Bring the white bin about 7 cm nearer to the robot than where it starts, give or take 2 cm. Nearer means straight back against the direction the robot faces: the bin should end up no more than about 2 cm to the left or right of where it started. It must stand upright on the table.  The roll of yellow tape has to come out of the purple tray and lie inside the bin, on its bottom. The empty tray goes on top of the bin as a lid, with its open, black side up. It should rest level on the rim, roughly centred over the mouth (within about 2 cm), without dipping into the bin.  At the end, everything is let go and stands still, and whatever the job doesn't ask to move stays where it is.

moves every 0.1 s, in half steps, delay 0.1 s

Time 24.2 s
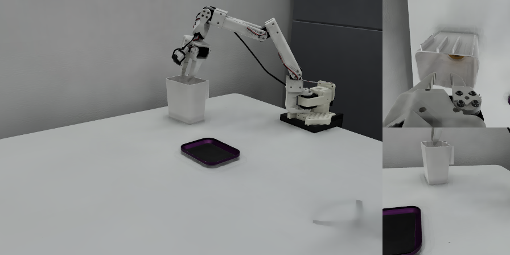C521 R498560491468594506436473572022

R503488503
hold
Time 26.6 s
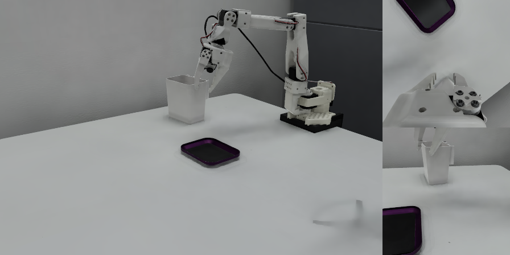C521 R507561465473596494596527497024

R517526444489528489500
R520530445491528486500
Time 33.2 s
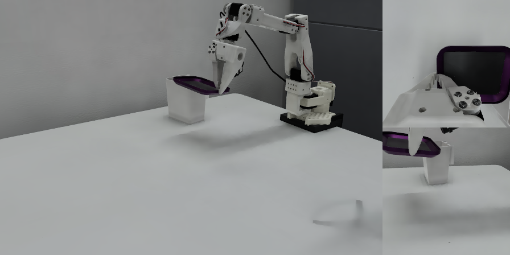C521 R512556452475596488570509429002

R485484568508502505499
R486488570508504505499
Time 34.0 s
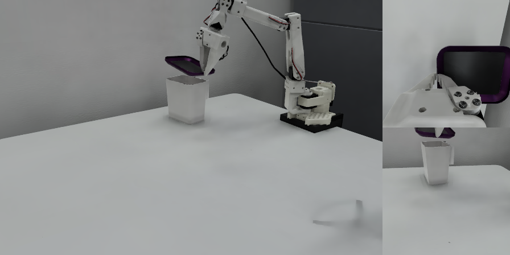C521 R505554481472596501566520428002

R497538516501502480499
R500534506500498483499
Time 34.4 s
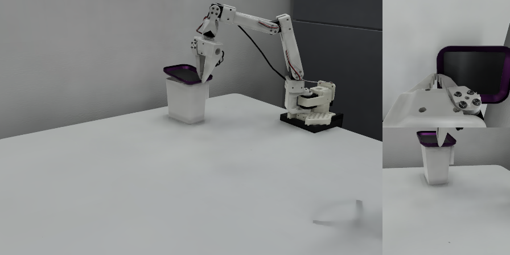C521 R505560484481598502567515428002

R500508504499500498519
R501508504501500497514
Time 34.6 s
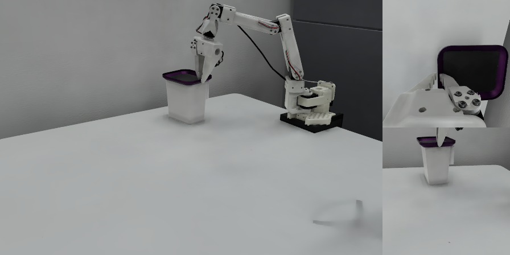C521 R504560484480598502567515428011

R501506502
R501508504
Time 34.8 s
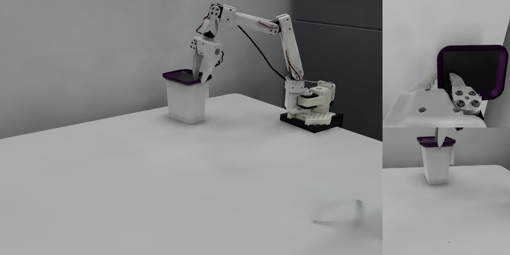C521 R504560484480598502567515427019

R501508504
R501506502
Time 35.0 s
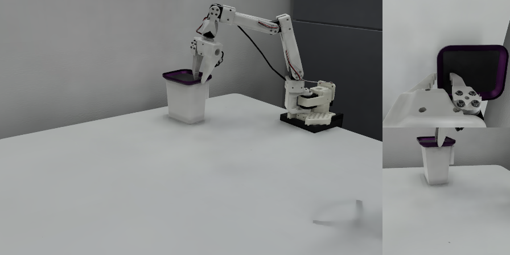C521 R504560485480598502567515428020

R503476497501498508506
R506448493501496519506
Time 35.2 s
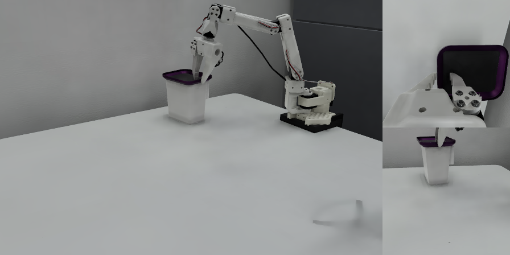C521 R504560485480598502567516428021

R511432485500494528524
R517430478501490530521
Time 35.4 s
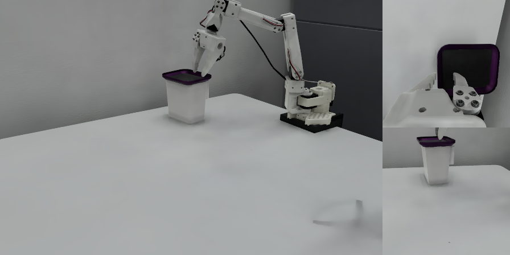C521 R505554484471596502566522428028

R513460484500494517513
R507492491
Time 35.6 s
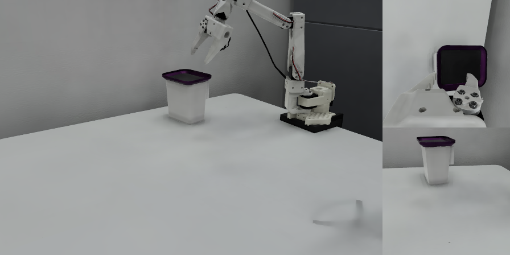C521 R506547483461592502565529429044

R503502497
R503500497
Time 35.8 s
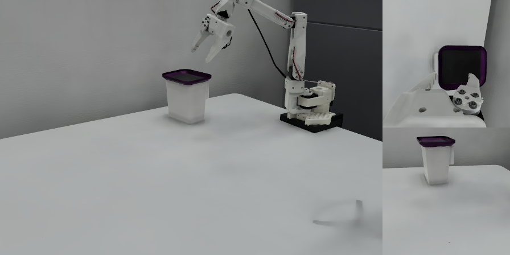C521 R507547483461592502565529430045

R501498497
R500500496
R503500497
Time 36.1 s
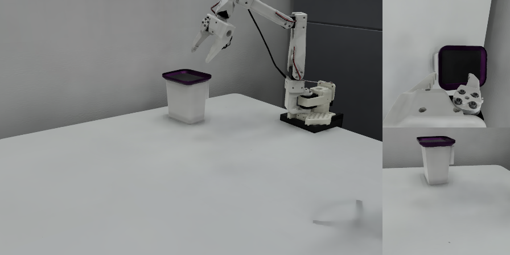C521 R507547483461592502565529430045

hold
hold
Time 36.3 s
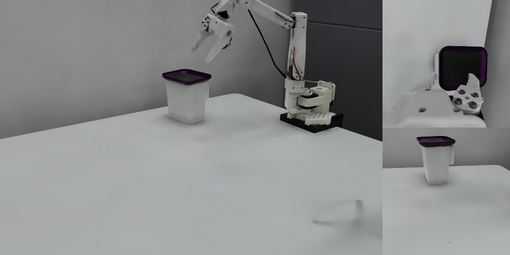C521 R507547483461592502565529430045

hold
hold
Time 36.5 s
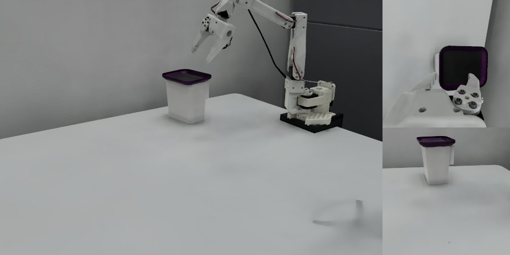C521 R507547482461592502566529430045

hold
hold
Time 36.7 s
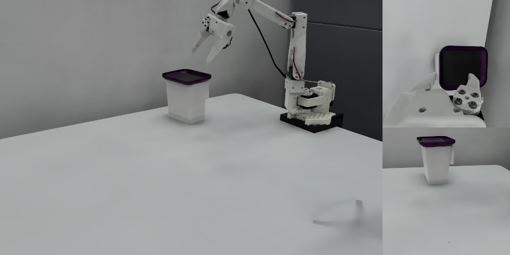C521 R507547482461592502566529430045

hold
hold
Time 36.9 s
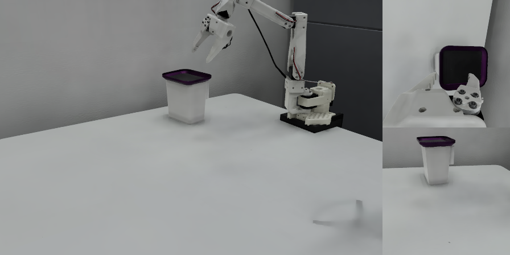C521 R507547482461592502566529430045

hold
hold
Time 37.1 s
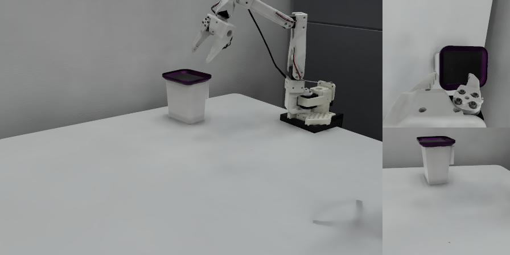C521 R507547482461592501566529430045

hold
hold
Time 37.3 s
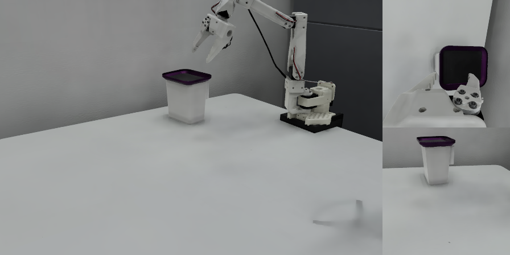C521 R507547482461592501566529430045

hold
hold
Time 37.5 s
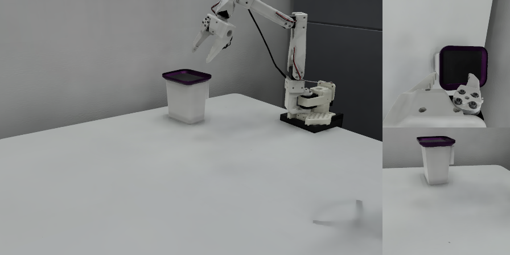C521 R507547482461592501566529430045

done
